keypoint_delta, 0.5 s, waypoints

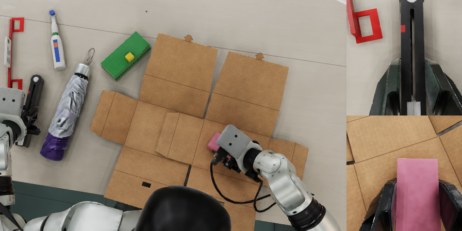R 108 899 130, -52 76 38, 59 -1 81, 37. L -334 909 219, 10 77 63, 99 0 -15, 23. Camera 922, 0 98 22, 100 0 0

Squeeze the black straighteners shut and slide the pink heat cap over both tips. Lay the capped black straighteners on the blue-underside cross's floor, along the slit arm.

R505468506511495525468498465 L507466495485496507519495503
